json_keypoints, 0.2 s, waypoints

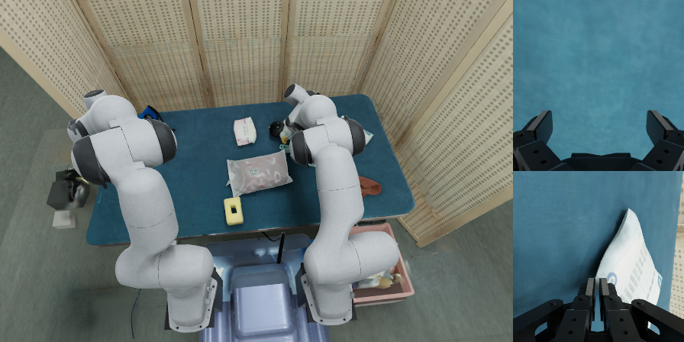R 720 -398 34, -1 -70 -71, 0 -71 70, 5. L 484 524 126, -24 -4 -97, 14 -99 0, 85. Camera -171 0 1114, 51 -1 -86, -4 -100 -2
{"right": {"points": [721.3, -313.1, 119.7, 720.3, -388.9, 25.8, 720.2, -406.3, 43.1]}, "left": {"points": [513.4, 528.2, 242.4, 491.6, 471.6, 126.3, 476.6, 575.5, 126.0]}}

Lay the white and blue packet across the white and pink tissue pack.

{"right": {"points": [721.8, -318.2, 147.1, 720.8, -395.4, 54.7, 720.7, -409.6, 68.8]}, "left": {"points": [513.7, 528.4, 242.4, 491.8, 471.7, 126.4, 476.8, 575.6, 126.0]}}
